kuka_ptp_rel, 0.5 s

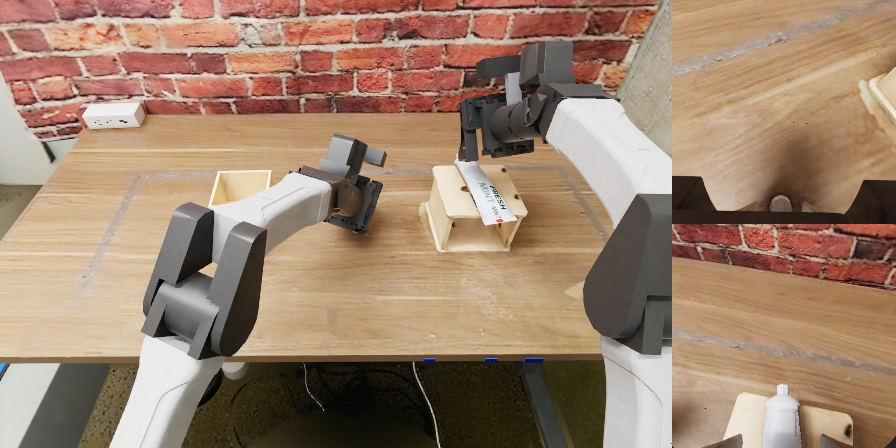R joints -1 132 127 -34 -11 -9, 606 -239 168, 77 17 -62, 23 -97 1, 67. L joints -25 145 122 -22 1 -1, 567 -16 19, 63 -31 -71, -43 -90 3, 38. Camera 2 17 608, 70 1 -72, 1 -100 0

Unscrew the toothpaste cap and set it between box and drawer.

R: PTP_REL {A1 -1.72, A2 -8.97, A3 -4.32, A4 -9.96, A5 -0.65, A6 -0.71}
R: GRIP(66.3)
L: PTP_REL {A1 -0.10, A2 -9.58, A3 -3.04, A4 -2.49, A5 -0.27, A6 -0.37}
L: GRIP(38.5)
